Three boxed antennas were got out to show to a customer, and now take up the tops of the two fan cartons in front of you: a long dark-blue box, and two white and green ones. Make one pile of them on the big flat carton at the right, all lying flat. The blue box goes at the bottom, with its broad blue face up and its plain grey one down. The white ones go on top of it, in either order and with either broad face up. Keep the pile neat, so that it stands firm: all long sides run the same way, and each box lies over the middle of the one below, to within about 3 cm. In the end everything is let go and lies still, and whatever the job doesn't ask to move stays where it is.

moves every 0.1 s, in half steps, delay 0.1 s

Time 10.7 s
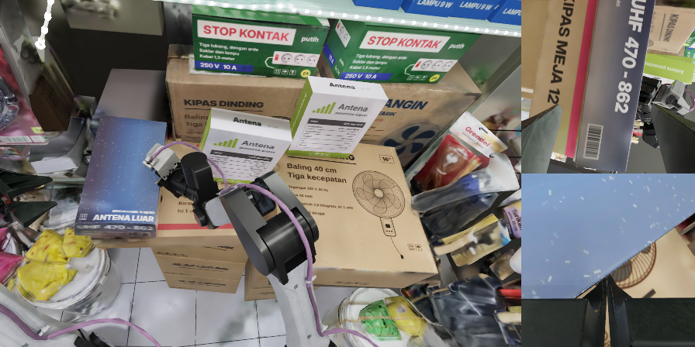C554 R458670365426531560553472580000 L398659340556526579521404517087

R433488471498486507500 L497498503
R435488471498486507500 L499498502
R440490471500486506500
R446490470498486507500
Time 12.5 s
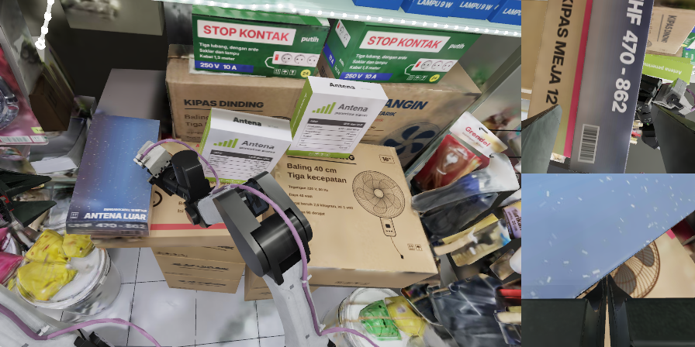C554 R453669365427531561554472579000 L398659340556525579520404516087

R438492464497484505500
R442494465498484507500 L504500515500502500500
R444494464498482507500 L506500529501506502500
R474492468497486505500 L507498525
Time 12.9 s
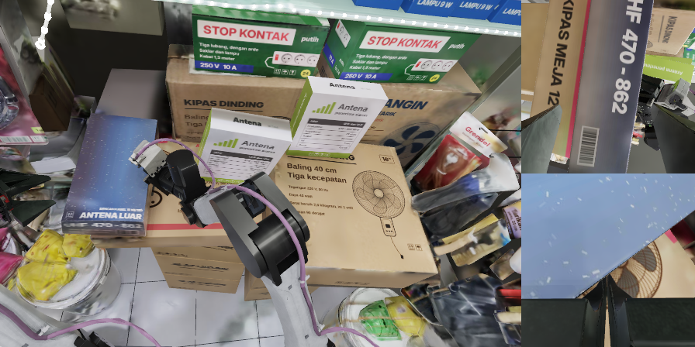C554 R451668365427531561554471579000 L397658341556525579522404515087

R504488472497492503500 L511502516
R511490472496492501500 L510506505
R534478467496494501514 L505508503
R557454473499498502506 L504506501
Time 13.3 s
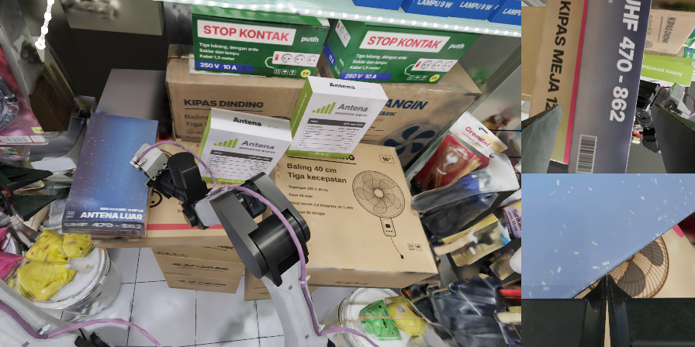C554 R452671363426534559552473581001 L398658344557525578522404515087

R555442482 L504506501
R564436484501506504500 L505506503
R571446473497508503507 L505506503
R574452462492510502507 L504506501
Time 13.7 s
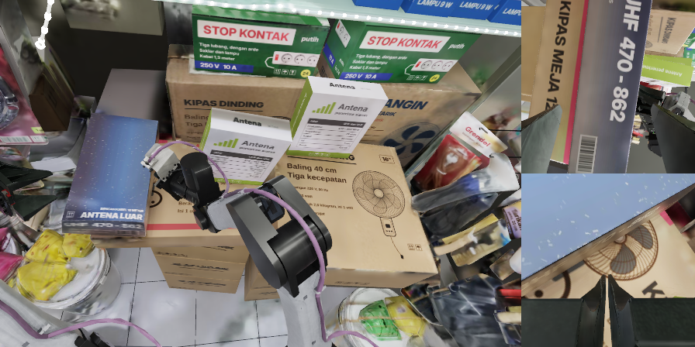C554 R460665359427534559553474581003 L398658344557525578522404515087

R559456475495508504505 L506506500
R552462479491510507508 L506506500
R548472478489512505507 L506506500
R547478476487514506500 L506506500
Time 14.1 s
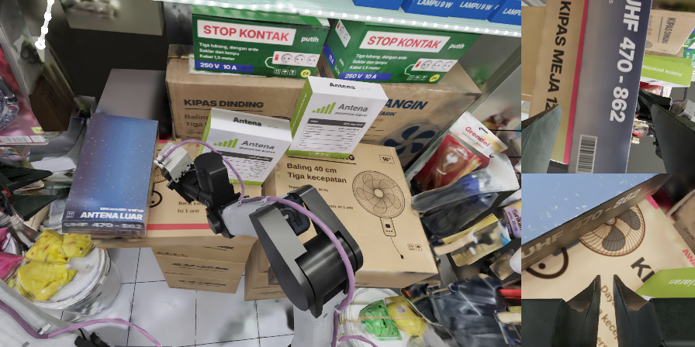C554 R468660355429536561556477580014 L398658344557525578522404515087

R543474482489514505500 L506506500
R540476487491514505500 L504506501
R539480491493514504500 L504506501
R537482491493512504500 L504504501
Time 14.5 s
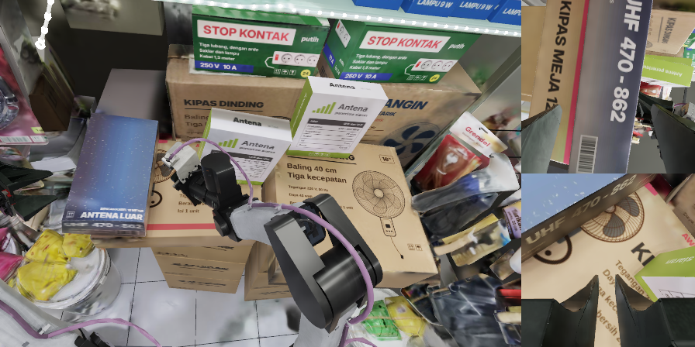C554 R472657352430538561559481579016 L398658344557525578522404515087

R535486492493512504500
R535484492493512504500
R533484491495512504500
R529486492497510503500
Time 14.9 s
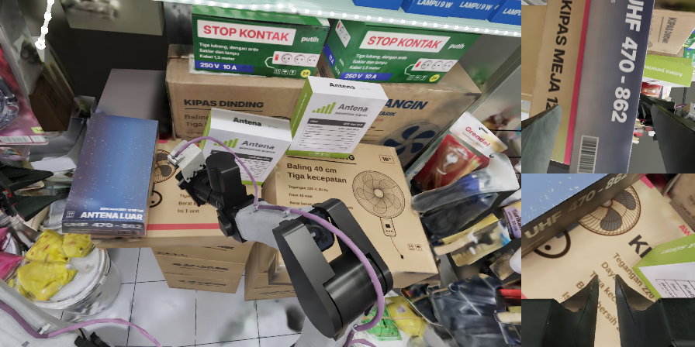C554 R475656351432539561561484578016 L398659344557525578522404515087

R524490495497510503500
R522494496496508501500
R522496496496508501500
R520492498498508501500
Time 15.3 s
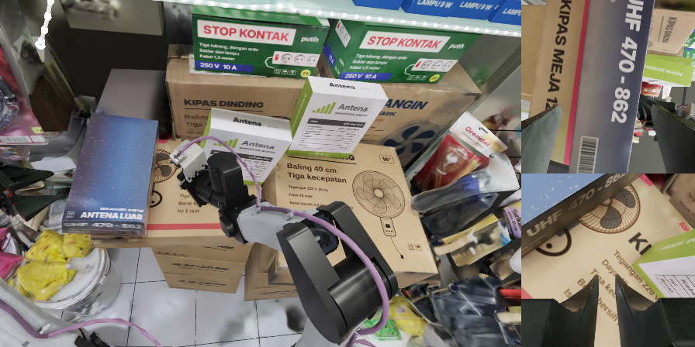C554 R476655350432540562562485577016 L398659344557525578522404515087

R520490498499508502500
R520490498499508502500
R520490498501508502500
R518490499501508502500
R518490499501508502500
R518488499501508502500
R518488499501508502500
R518488499501508502500
R518488499501508502500
R518488499501508502500
R515490502501506502500
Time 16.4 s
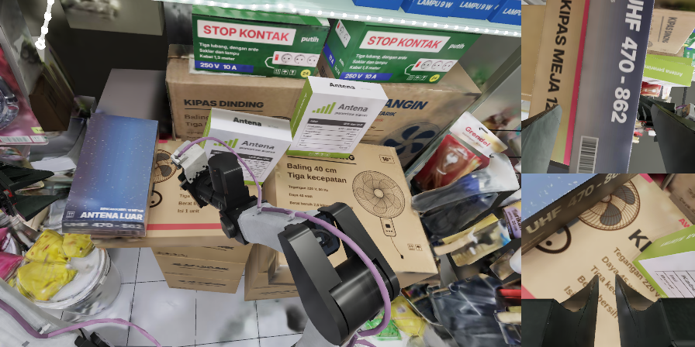C554 R477655350433540562563486577016 L398659344557525578522404515087

R511496501
R506502500
R504502499
hold
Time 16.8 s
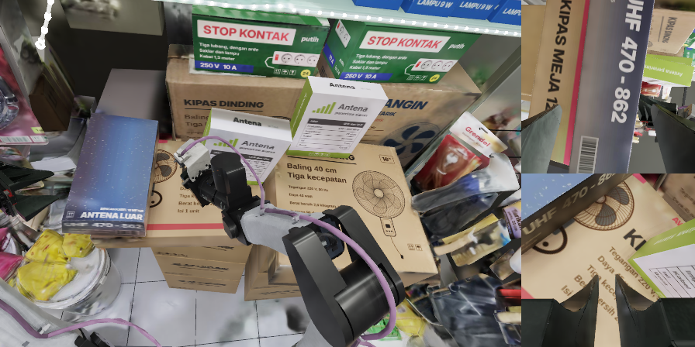C554 R478654350434539564564486575016 L398659344557525578522404515087

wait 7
R526492488492508500508 L513502501
R552482477484516501508 L526504503502502499500
R569466472482522503505 L538504502501504496500
R548466484491518505500 L531494499500504494500
R547472482489518505507 L526486505503504497500
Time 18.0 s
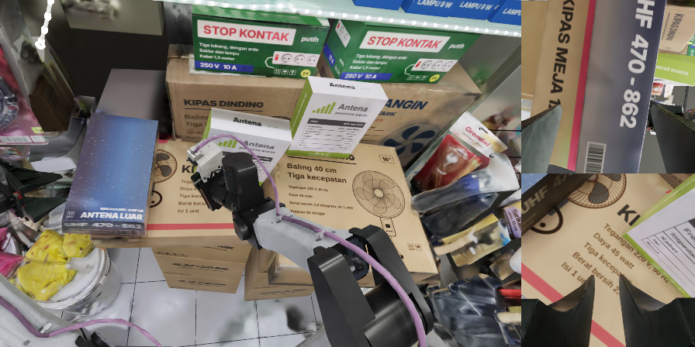C554 R487651346439545565570492571023 L402662345559526577521404516087

R555484474482520503507 L527486507508504498500
R570480469480524502500 L534488511509504495500
R546476485488518503500 L529480506506504492500
R546474485490518503507 L531474506505504490500
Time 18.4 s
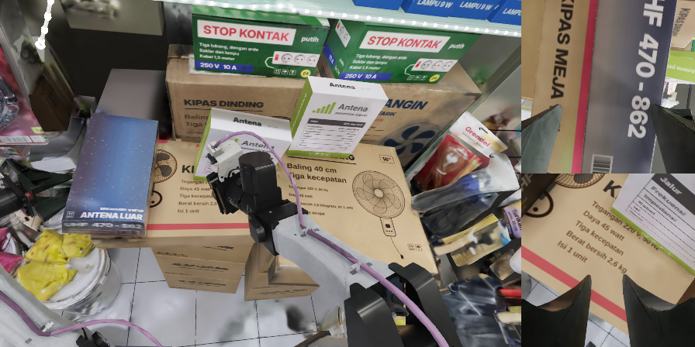C554 R497647342447551567578498563030 L405664346560525576522403514087

R554482476484520501507 L534474511507504494500
R568472474484524501500 L544476515507506494500
R545470489492518502500 L545478512502508493500
R543466492495518504508 L549482513498510492500
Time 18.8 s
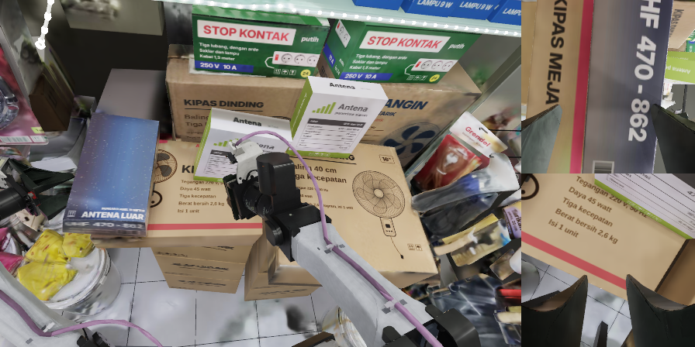C554 R507644336455559567584504553037 L407664347560521577520403510087

R552466485490518501508 L550486515499510496500
R564454484488522501500 L555488518500510500500
R540448501499516502500 L554490516498510501500
R539442505502516501507 L556490515496510499500
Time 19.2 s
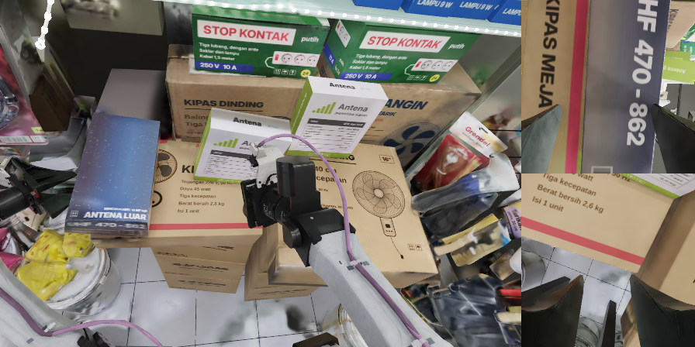C554 R517643330464567565590508542045 L408663348561518577518402509087

R548448493496518501507 L552494514496510501500
R563446486494522500500 L546494514497510503500
R542446501500516500500 L541494513497508505500
R542446502502516499507 L542494515497508505500
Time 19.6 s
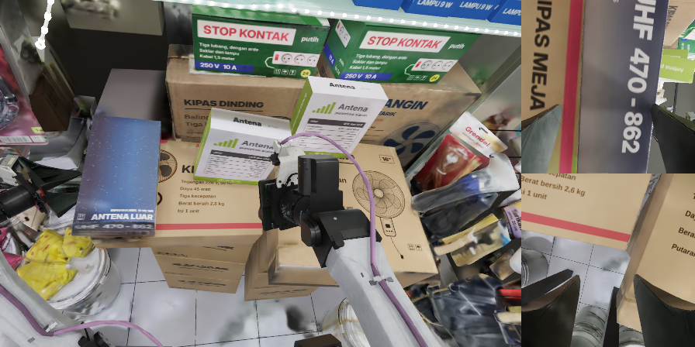C554 R527639326472571564595510531052 L411663349563517576516402509087

R552450493498518499507 L542494515497508505500
R565446486495522497500 L544494515497508505500
R543448498501514498500 L543496513498508507500
R544448500501514498507 L536494510495508505500
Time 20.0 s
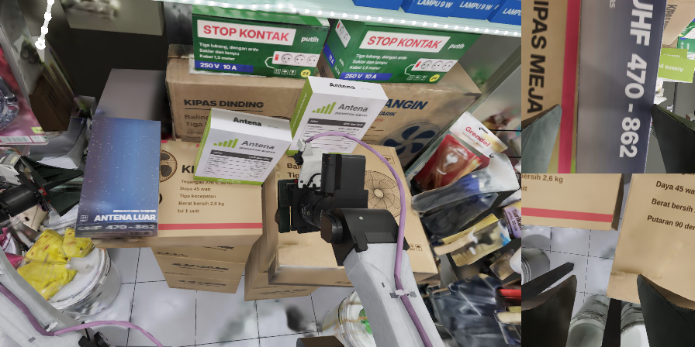C554 R536634321480576562598510519059 L412663350564516575515402509087

R555452490497516497507 L530494510496506507500
R568448485496520495500 L526494511499506511500
R547452497503512495500 L522494512501506512500
R547452497504510493507 L523488514501506512493
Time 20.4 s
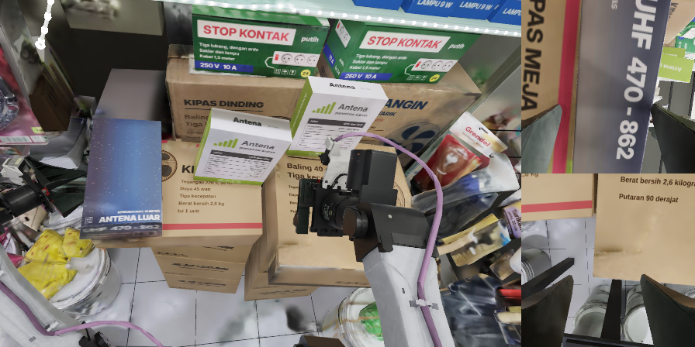C554 R546630317489580559599510504066 L414663350565517575513401511087

R557454488500512492507 L523484514502506514493
R569448480497516490505 L523480514504506513495
R550454494502510491500 L523484514502506514500
R550456494502510491507 L523478516502504514491
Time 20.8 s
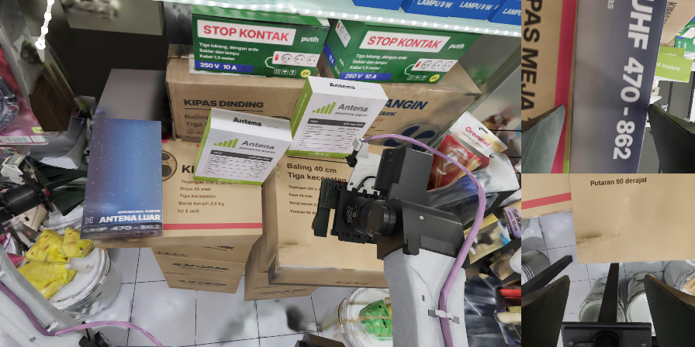C554 R555625312498582557599508492073 L414663350565517574512401511081

R558458485498512492507 L523474516504506513491
R572452482497516490500 L525472516501504512495
R553460495500508492500 L524478512500504508500
R554464493500508492507 L524474512500504508460
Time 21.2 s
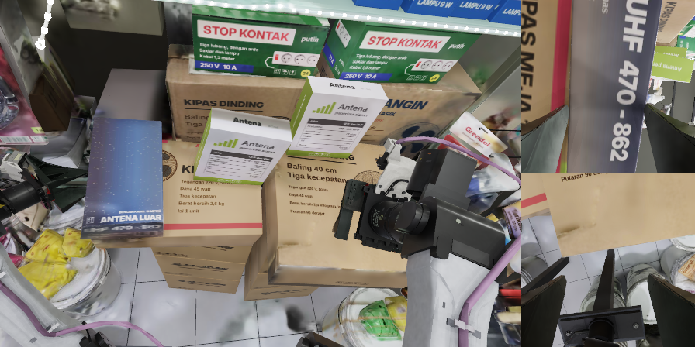C554 R564619307507583555598506480079 L414661350564518574515402511074

R560464485496512493507 L524472512502506508460
R573458479496516493500 L524470510502506508460
R554466493500508492500 L519480509503504510460
R554466491500508492500 L517482510505504511460
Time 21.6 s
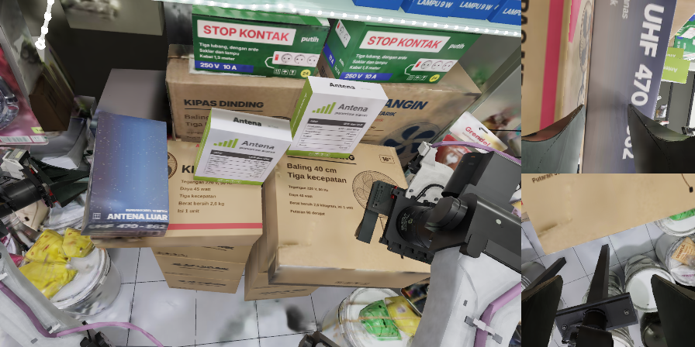C554 R574615302515585551595503468086 L415659351565518574513402512041

R560464485498510494500 L515482510505504511461
R575456479498516494500 L515482510505504511461
R554466491500508494500 L515482510505504511461
R553468489503506495500 L515482510505504511490
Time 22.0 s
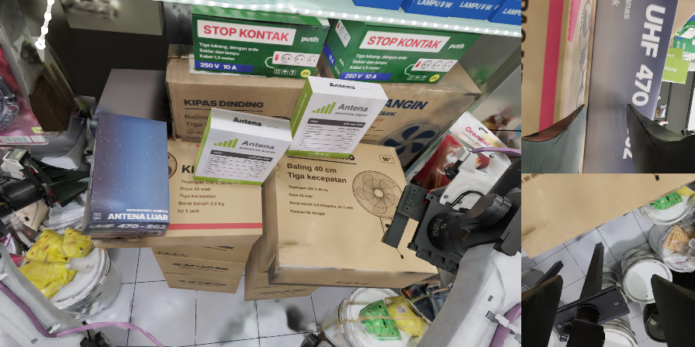C554 R583610296524585547590500456086 L415659351565518574513402512039

R560464483503510495500 L515482510505504511490
R573458477503516495500 L515482510505504511490
R552468491501506498500 L515482510505504511490
R553472489503502497500 L519454507506506513490
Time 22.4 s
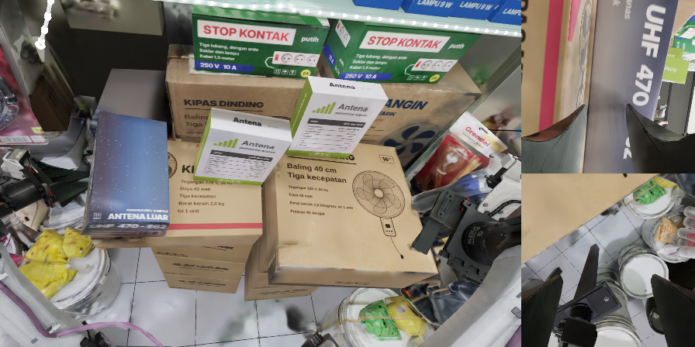C554 R593606291531585543583497445086 L415659351565518574513402513038

R560470483504502499500 L521426507508508512490
R563470482504502499500 L519412507511508516490
R543478498504494499500 L512394507518508518478
R524488510504488499500 L510384505520506517500
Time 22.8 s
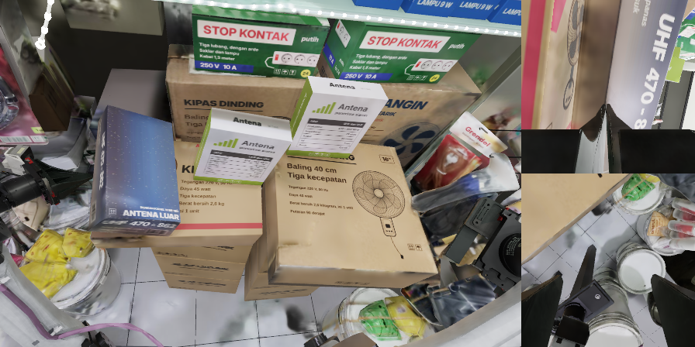C554 R601602285535585540578497438086 L418654350567521571512402517000

R511490516504488499500 L503392503519504515500
R511490518504490499500 L499392496516502514500
R509492518504490499500 L500398492514502513500
R509492516504490499500 L500402492515502515500
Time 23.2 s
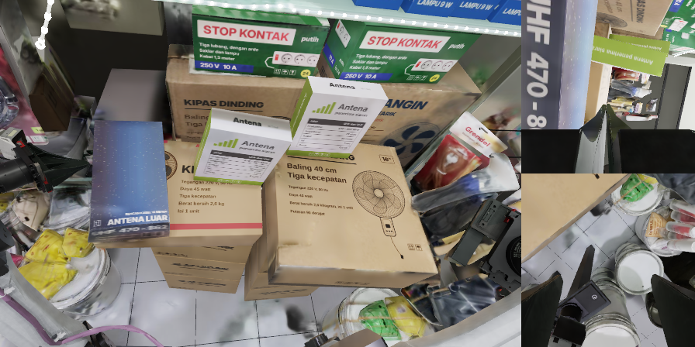C554 R602602285535584541579497439086 L420640350568521570514402516000

R509492516504490499500 L495424497517500516500
R509492516504492499500 L495434497515500516500
R509494516504492499500 L496440495512500513500
R509494516504492499500 L496440495512500513500
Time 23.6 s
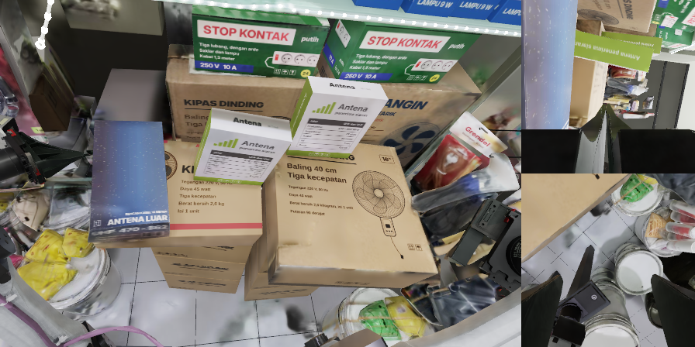C554 R602602285535584541579497439086 L420632349568521570515402515000

R509494516504492501500 L495440495513498515500
R509494516504492501500 L496444495513498515500
R509494516504492499500 L496446495512498513500
R511494516504492499500 L496450495509500510500
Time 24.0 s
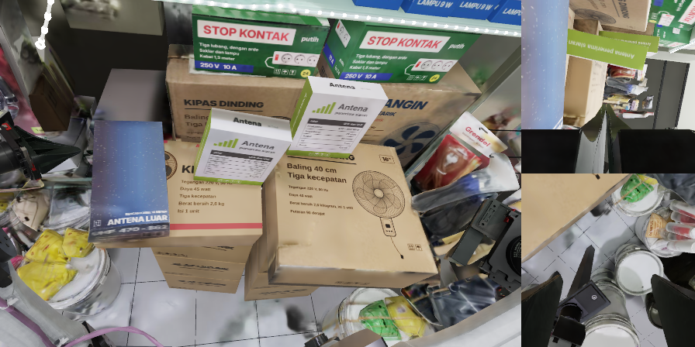C554 R602602285535584541579497439086 L421628349568522570517402514000

R511494516504492499500 L496450493509500510500
R511494516504492499500 L495454495512500513500
R511494516504492499500 L495462497512500513500
R511494516504492499500 L497466497512498511500
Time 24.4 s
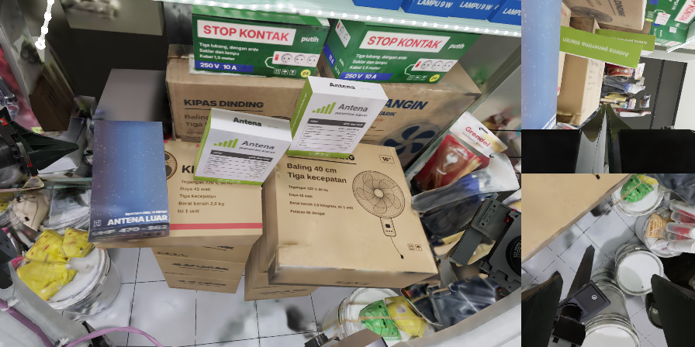C554 R602602285535584541579497439086 L421624349568522570516402515000

R510494514504494499500 L497468497512498511500
R507494510 L496470495509498510500
R504496507 L500472492506498507500
R504494505 L498476494506498507500
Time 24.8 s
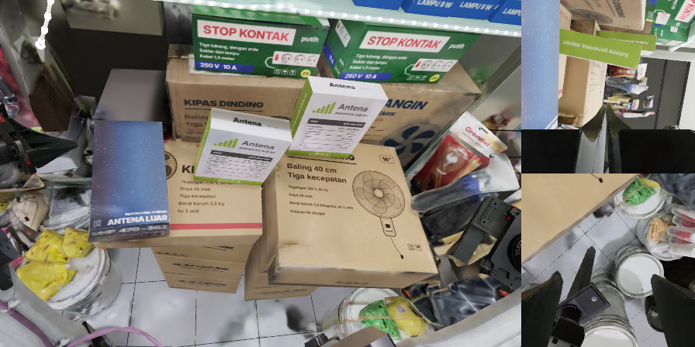C554 R603601286533584543581498441086 L421623349568522570519403513000

R504496505 L500476494506500507500
R503496503 L500476494506500507500
R503496503 L498474494509498508500
R503496503 L495474497511498509500
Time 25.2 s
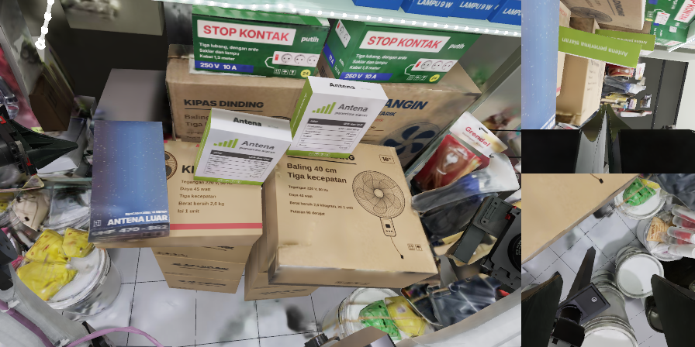C554 R603601286533584543581498441086 L421623348568522570517403514000

R505496503 L497474497509498508500
R505496503 L500476494506500507500
R505498503 L498476494506498507500
R503498503 L496476495509498508500
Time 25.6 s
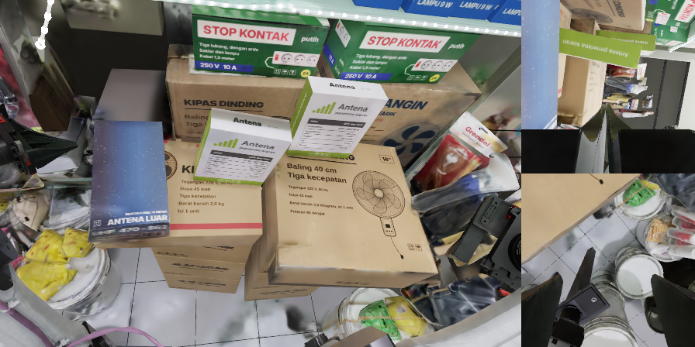C554 R603601286533584543581498442086 L421623349568522570518403514000

R503498503 L497476497509498508500
R505498503 L498476494506500507500
R505498503 L500476494506500507500
R503498503 L497476497509498508500
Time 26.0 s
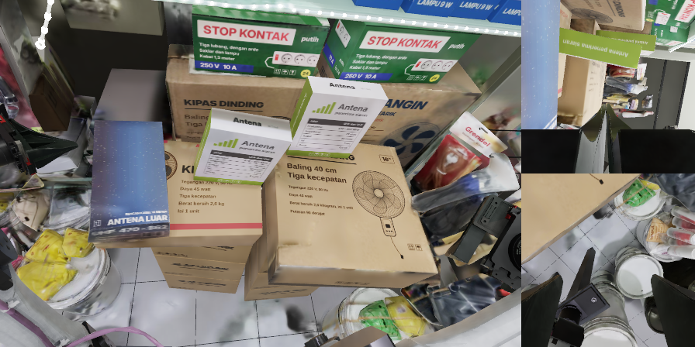C554 R603601286533584543581498442086 L421623349568522570518403513000

R503498503 L495476497511498509500
R503498503 L496476495509498508500
R503498503 L500476494505500505500
R503498503 L500476494505500505500
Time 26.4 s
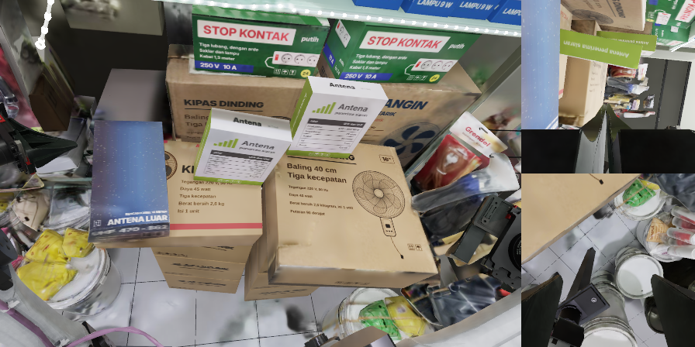C554 R603601286533584543581498442086 L421623349568522570519403513000

R503498503 L498476494508498506500
L495476497509498510500
L497476497509498508500
L500476494506500507500
